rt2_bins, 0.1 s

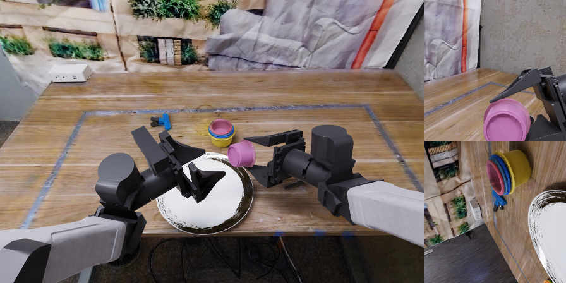R 411 -44 166, 74 57 -35, -45 4 -89, 61. L 371 42 176, 55 -83 7, -84 -55 2, 74. Camera 4 36 626, 70 0 -72, -2 -100 -2

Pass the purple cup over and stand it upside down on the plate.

0 129 129 128 128 127 128 67 128 128 128 128 128 128 1
